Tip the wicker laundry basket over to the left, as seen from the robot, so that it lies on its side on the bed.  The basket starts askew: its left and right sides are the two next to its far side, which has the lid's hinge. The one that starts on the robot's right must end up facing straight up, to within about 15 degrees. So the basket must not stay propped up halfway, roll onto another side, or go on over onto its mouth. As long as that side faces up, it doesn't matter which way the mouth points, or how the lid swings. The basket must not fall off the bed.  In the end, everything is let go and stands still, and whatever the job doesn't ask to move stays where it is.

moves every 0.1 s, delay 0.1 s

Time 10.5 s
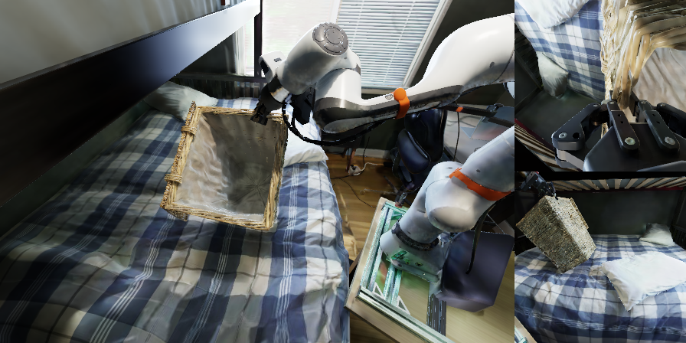C543 R499584407457572554481551416019e643536348

R483492452511495499490
R487492461509496500490
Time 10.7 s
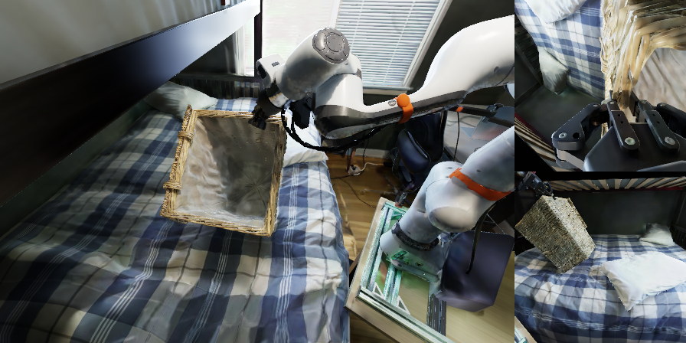C543 R497584401457570557484556419019e643536347

R489494460509496500490
R491496459510496501490
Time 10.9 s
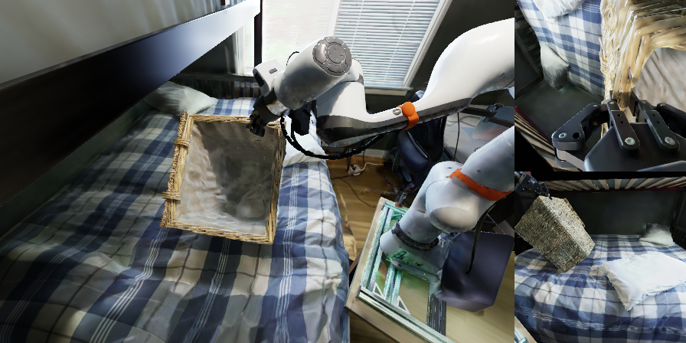C543 R496584396456569558487559420019e643536346

R492498453512495501490
R494497462510496501490
